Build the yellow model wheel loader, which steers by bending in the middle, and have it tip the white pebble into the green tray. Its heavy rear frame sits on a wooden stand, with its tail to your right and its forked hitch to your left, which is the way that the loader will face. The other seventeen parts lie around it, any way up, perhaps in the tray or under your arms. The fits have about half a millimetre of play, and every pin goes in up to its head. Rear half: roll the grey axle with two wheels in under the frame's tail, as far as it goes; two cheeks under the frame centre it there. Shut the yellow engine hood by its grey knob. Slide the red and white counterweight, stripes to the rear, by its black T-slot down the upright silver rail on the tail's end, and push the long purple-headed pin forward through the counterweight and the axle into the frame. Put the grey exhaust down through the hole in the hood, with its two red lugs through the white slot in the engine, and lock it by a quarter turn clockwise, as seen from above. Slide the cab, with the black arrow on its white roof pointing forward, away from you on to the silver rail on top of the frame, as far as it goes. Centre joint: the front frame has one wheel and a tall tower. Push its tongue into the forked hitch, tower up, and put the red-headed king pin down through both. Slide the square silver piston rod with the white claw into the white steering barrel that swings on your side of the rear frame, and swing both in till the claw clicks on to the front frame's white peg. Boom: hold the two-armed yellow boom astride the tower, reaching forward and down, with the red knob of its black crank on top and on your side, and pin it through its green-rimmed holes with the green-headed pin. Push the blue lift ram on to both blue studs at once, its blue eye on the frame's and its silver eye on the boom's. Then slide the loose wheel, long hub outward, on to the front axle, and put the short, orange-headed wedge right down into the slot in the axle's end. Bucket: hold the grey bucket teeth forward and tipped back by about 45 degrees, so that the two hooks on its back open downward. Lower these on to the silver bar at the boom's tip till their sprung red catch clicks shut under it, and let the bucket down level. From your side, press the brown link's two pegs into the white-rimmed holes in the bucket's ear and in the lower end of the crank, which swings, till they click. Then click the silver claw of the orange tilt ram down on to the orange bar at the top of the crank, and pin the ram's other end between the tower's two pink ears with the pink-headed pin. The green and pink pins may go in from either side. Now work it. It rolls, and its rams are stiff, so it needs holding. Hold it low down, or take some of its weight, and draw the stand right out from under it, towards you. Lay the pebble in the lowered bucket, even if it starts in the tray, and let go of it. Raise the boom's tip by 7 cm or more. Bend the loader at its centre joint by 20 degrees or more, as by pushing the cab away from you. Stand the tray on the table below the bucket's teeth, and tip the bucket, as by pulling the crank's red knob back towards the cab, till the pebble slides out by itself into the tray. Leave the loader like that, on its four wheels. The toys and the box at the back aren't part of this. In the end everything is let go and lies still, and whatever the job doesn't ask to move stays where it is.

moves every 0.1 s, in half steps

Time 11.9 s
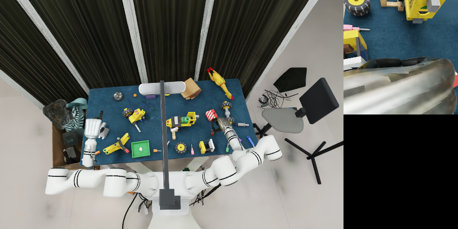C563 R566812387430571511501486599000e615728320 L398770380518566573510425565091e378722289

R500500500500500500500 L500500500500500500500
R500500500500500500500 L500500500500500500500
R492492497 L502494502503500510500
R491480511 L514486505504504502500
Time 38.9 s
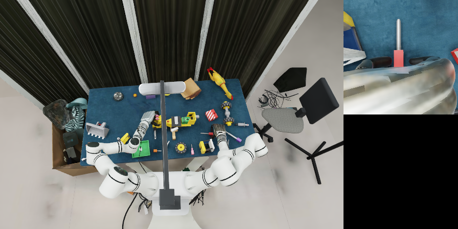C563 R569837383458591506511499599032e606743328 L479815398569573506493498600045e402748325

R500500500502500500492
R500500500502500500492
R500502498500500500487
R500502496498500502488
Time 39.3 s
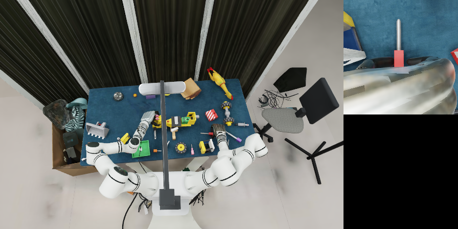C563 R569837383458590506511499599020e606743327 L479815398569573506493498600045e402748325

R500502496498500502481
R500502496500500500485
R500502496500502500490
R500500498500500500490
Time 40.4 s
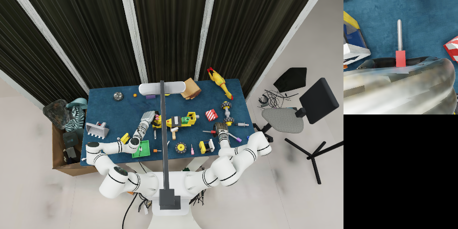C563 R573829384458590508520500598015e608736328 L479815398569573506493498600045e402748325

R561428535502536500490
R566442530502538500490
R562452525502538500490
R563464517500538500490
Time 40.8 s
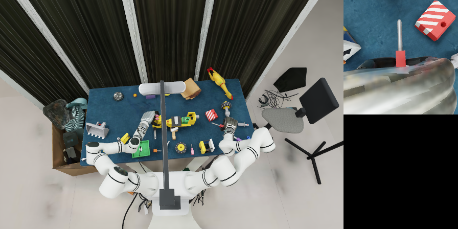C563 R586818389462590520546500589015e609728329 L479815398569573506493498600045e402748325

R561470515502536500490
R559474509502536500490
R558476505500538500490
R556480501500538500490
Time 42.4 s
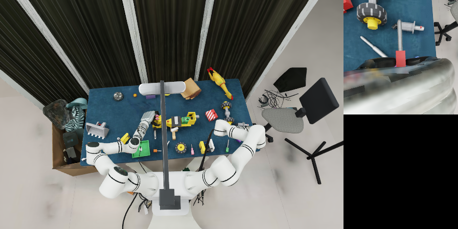C563 R620812375501590543600499500015e603734335 L479815398569573506493498600045e402748325

R503510460500536500490
R498516458500536500490
R494518457500538500490e476512518
R485526459500538502490e472512522
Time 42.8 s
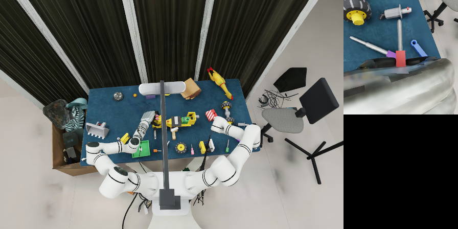C563 R620815366513590542596500472015e599739338 L479815398569573506493498600045e402748325

R483532458498534502490
R477544458498534500490
R477544466500532500490
R480536476500522502490
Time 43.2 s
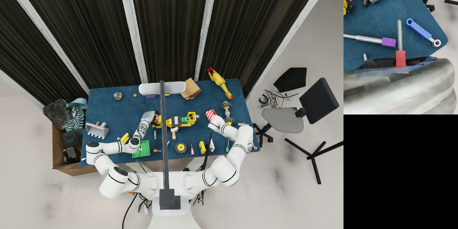C563 R616824358521590537587500451015e593745340 L479815398569573506493498600045e402748325

R489530485500512500490e477506514
R493530493500508500490e477502514
R492528495
R494522498500504500490
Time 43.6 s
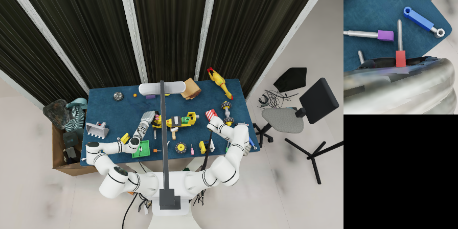C563 R615829356523591535584500446015e589747341 L479815398569573506493498600045e402748325

R496518498
R498516500502502500490
R498514500502502498490
R500514498500504498490e485502507
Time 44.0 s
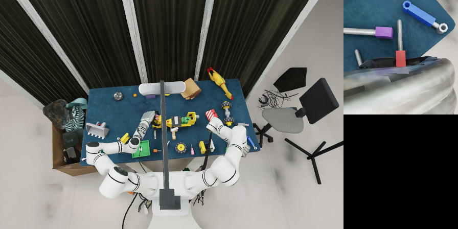C563 R614833356525590535583499444015e587749341 L479815398569573506493498600045e402748325

R498514498e487500509
R498510500
R498506500
hold
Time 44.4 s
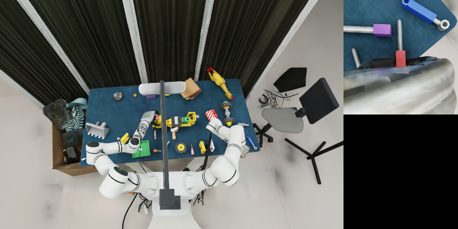C563 R614834355525590535582499443015e585750342 L479815398569573506493498600045e402748325

hold
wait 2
R500506504
R500510504
R498510502
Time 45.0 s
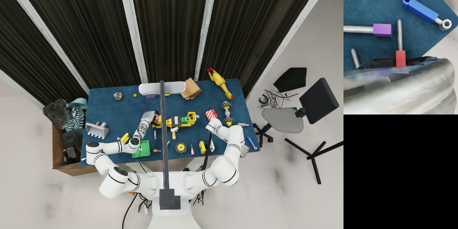C563 R614836356525590535582499443015e584751342 L479815398569573506493498600045e402748325

R500510502
R500510502
R500508502
R500508500
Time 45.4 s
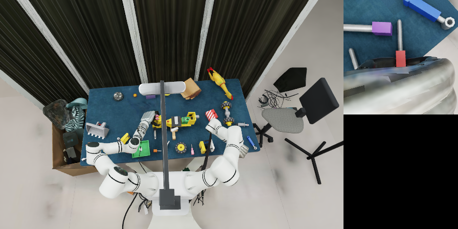C563 R614838356525590535582499443015e583752342 L479815398569573506493498600045e402748325

R500508500
R500508500
R500500500
R500500500500500500490
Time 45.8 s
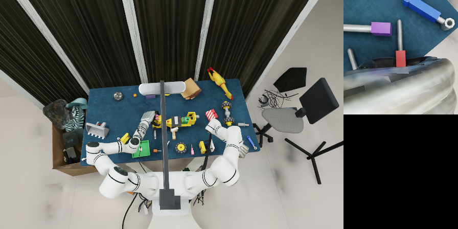C563 R614838356526590535582499443015e583752342 L479815398569573506493498600045e402748325

hold
hold
hold
R498500500500500500515
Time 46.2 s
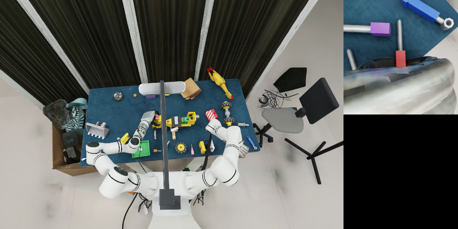C563 R615838356526590535582498443015e582752342 L479815398569573506493498600045e402748325

R500500500500500500515
R500500500500500500510
hold
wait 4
R495486494
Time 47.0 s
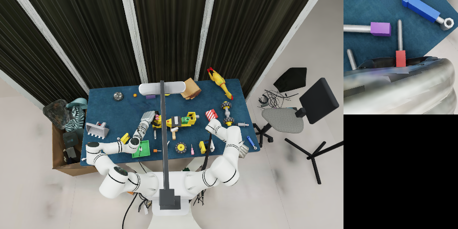C563 R614837356526590535582499443018e583752342 L479815398569573506493498600045e402748325

R491470487
R494460481
R491460483
R495476490
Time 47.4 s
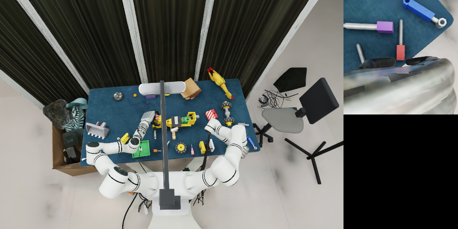C563 R612831353526590535582498443018e587748342 L479815398569573506493498600045e402748325

R500492496
hold
hold
R532466507496486496500
R561434515491472489500
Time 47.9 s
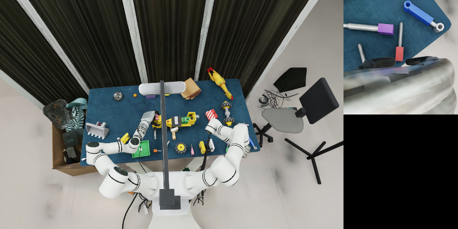C563 R615826354524590535586496450018e590744342 L479815398569573506493498600045e402748325

R581418521491468483505
R573422520491468485505
R570430522491468485505e526432502
R564438525491468485500e518434501
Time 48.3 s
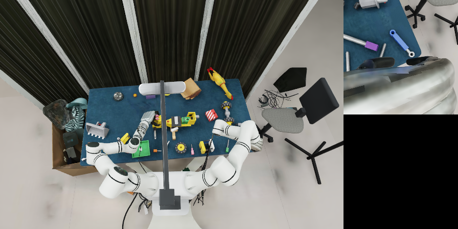C563 R630811358526590535595484472021e597732341 L479815398569573506493498600045e402748325

R556446531491466487500
R553448533491466487500
R549452534491466485500
R543456534493466485500
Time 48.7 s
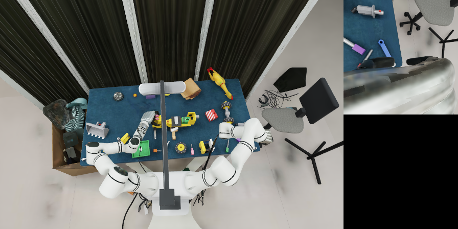C563 R640801365526590535596473498021e600723340 L479815398569573506493498600045e402748325

R537460535491466487505
R535460535491466487505
R529464537491466487505
R523468534489466487500
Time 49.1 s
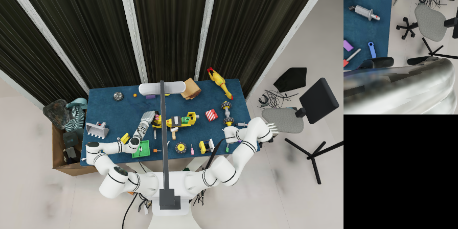C563 R646793372526590535591465523024e603716337 L479815398569573506493498600045e402748325

R517470534491464487505
R515470533491466487500
R509476531489466485500
R503478530491466485500
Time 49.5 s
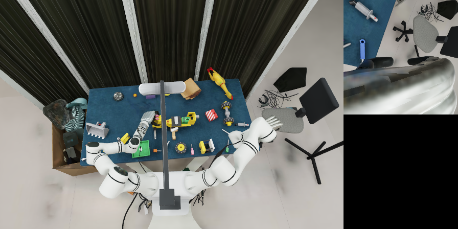C563 R649788379526590535578459548026e604711335 L479815398569573506493498600045e402748325

R500484526489466487500
R498484526489466487500
R492488523489466487505
R486490521491464487505
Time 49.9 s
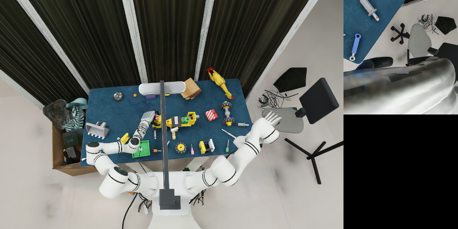C563 R648785384526590535559456568027e605709333 L479815398569573506493498600045e402748325

R483494517491464487505
R481498514489466487500
R477502512489466487500
R475502508489466487500
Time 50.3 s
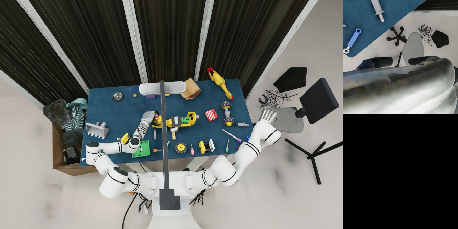C563 R643785387525590535536458583029e606709332 L479815398569573506493498600045e402748325

R474506502489466487505
R472506502491466485505
R468512495491466485500
R465516491491466487500
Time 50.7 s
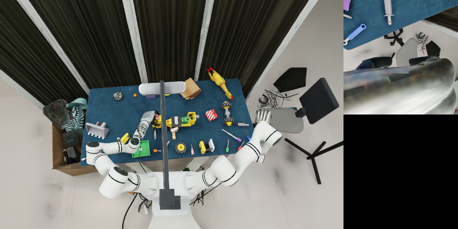C563 R637786386525590535510461592030e607710331 L479815398569573506493498600045e402748325

R465520485489466487500
R463522483489466487500
R462526477491466487500
R462528473491464487500
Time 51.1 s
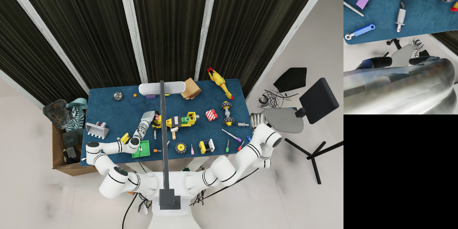C563 R630791382526590535483468593030e609714330 L479815398569573506493498600045e402748325

R463534467489464487500
R461534463489466487500
R463536459491468489500e513526483
R471534463493472491500e514524481
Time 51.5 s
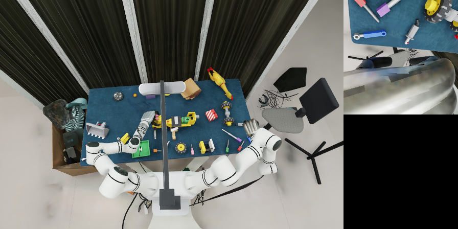C563 R623798375526590535458478588030e611720328 L479815398569573506493498600045e402748325

R478528470495480494500
R482520474495484494500
R486518477496486496500
R490516481496488498500
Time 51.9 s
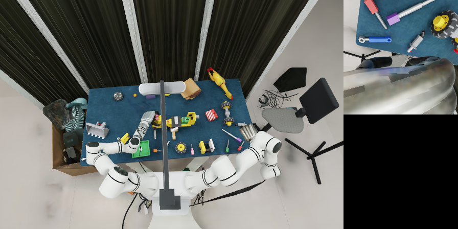C563 R620802370525590535448482583030e612723326 L479815398569573506493498600045e402748325

R491514485496492498500
R493510487498494498500
R493508487498494498500e507502487
R493508487498494498500e509500485
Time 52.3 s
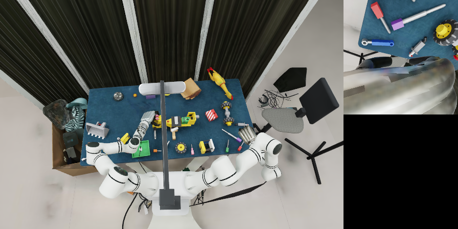C563 R618805368525590535443485581030e612725324 L479815398569573506493498600045e402748325

R495508490498494498500
R495508492498494498500
R496506496
R500502496
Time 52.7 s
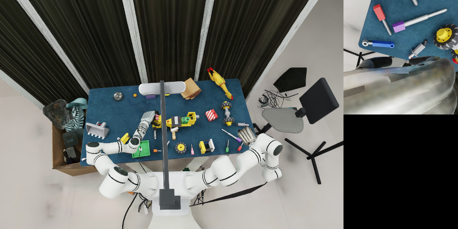C563 R618805367525590535441486579030e613725323 L479815398569573506493498600045e402748325

R500502498
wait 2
R492522479496490496500
R483542458495478492500
R480544456493478493500
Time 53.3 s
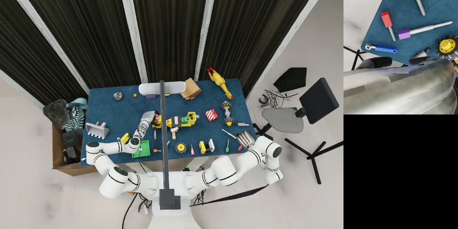C563 R616811362526590535433491574030e613730322 L479815398569573506493498600045e402748325

R483544458495480494500
R485546459495480494500
R488546457493482493500
R492530471496488496500e506516480
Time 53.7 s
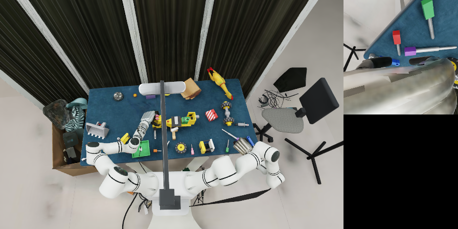C563 R613819354526590535423497564031e614737318 L479815398569573506493498600045e402748325

R497530484496492498500e504514480
R501530492498494498500
R500528494
R500524496498498498500
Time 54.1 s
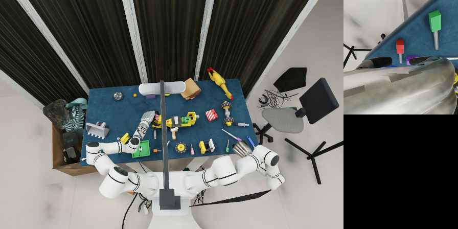C563 R613825352526590535421499561031e614740315 L479815398569573506493498600045e402748325

R500518498
R500516498500498498500
R500516498500496500500
R502514498
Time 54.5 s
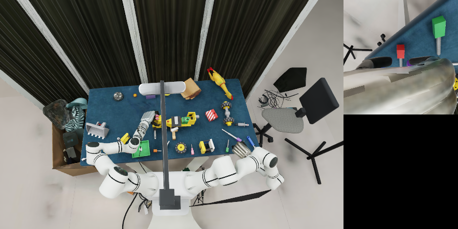C563 R613828352525590535419500559031e613743314 L479815398569573506493498600045e402748325

R502514498498498498500
R500510498
R500504500
hold
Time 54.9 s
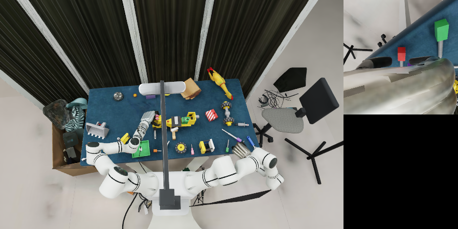C563 R614830351526590534419501559031e613744313 L479815398569573506493498600045e402748325

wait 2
R502506502
R503510506
R505512506
R505512506
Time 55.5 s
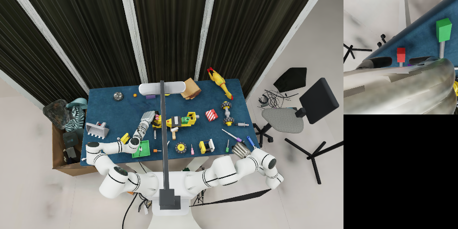C563 R614832353526590534419501558031e612746313 L479815398569573506493498600045e402748325

R506512504
R506508504
R506508504
R504510504
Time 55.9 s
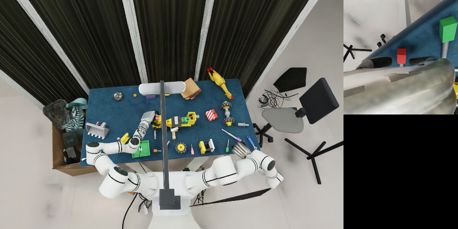C563 R615834354526590534419501558031e612748311 L479815398569573506493498600045e402748325

R504512504
R505512506
R504508504
R502508500
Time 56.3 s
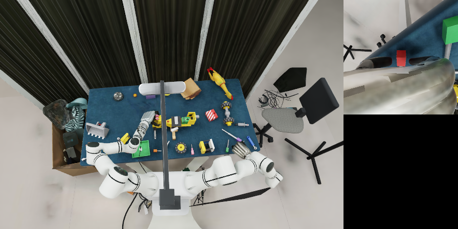C563 R616836355526590534419501558031e611751310 L479815398569573506493498600045e402748325

R502510500
R502512500
R500510500
R500508498
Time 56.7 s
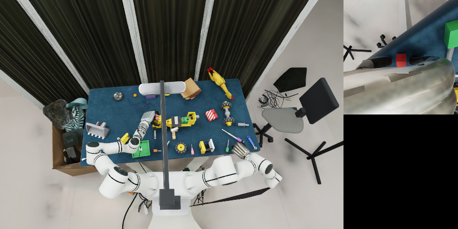C563 R616838355526590534419501558031e610753308 L479815398569573506493498600045e402748325

R500508498
R500500500
hold
hold
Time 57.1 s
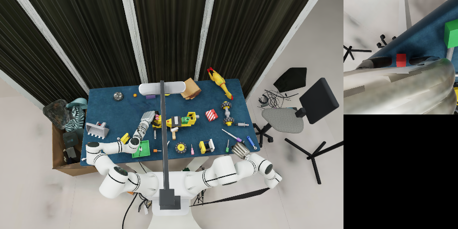C563 R616838355526590535419501559031e610753308 L479815398569573506493498600045e402748325

hold
R500500500500498500493
R500500500500498500493
R500502498502500500487
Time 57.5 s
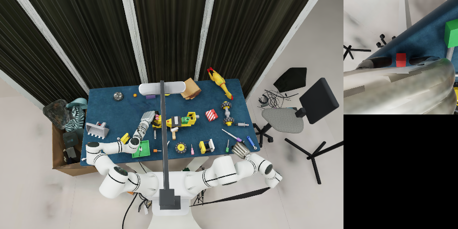C563 R616838355526590535419501558026e610753308 L479815398569573506493498600045e402748325

R500504498500500500489
R500502498500500500482
R502500500500500500485
R500500500500500500490
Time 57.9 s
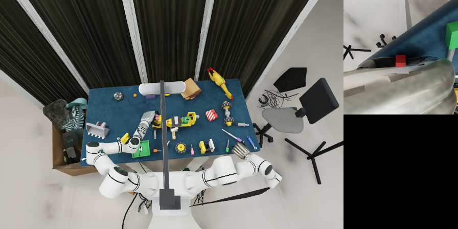C563 R616839355526590535419501558015e610754307 L479815398569573506493498600045e402748325

R500500498500500500490
R500500500500500502490
hold
hold
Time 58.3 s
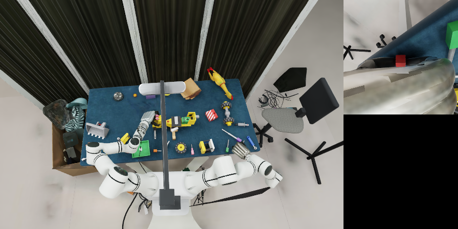C563 R616839355526590535418501558015e610753308 L479815398569573506493498600045e402748325

hold
hold
R486458503498502504490
R473416508493502507490
R460394523493502511490
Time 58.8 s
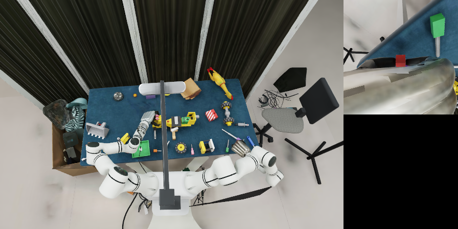C563 R612828355523592531420500559015e612741317 L479815398569573506493498600045e402748325

R448402522489502513490
R434412523485502517490
R432416526485502517490
R423428528482504521490
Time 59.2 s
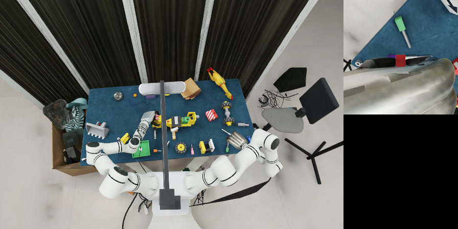C563 R598810360510598519422496562015e608720330 L479815398569573506493498600045e402748325

R417436529480504520490
R426450524483502517490
R438462521487502513490
R444468519487502513490
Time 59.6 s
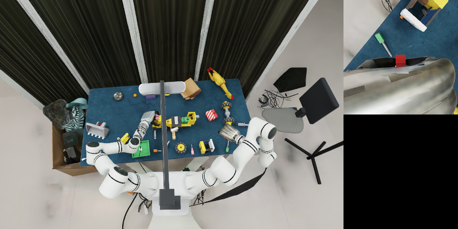C563 R582801364497600506424493565015e601707337 L479815398569573506493498600045e402748325

R467478513493502507490e486466503
R467480513493502507490e486468501
R449478516487504513490
R436468525489502515490
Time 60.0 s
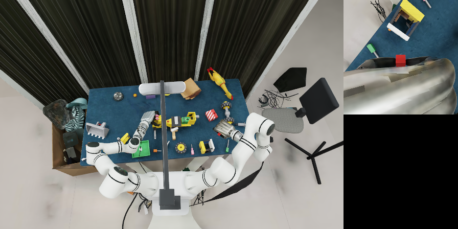C563 R573796367488599498427492568015e596699338 L479815398569573506493498600045e402748325

R465480515493500507490
R465482515493500507490
R448480518487504513490
R436474525489504515490
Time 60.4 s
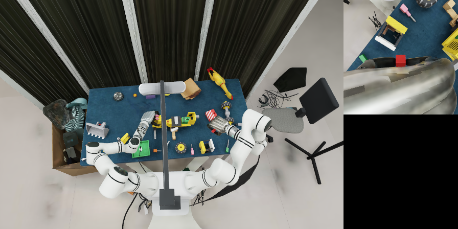C563 R562792370479597490429492570015e591694340 L479815398569573506493498600045e402748325

R462484517493502507490
R463484515493502507490
R446482520487504513490
R434476525487502515490
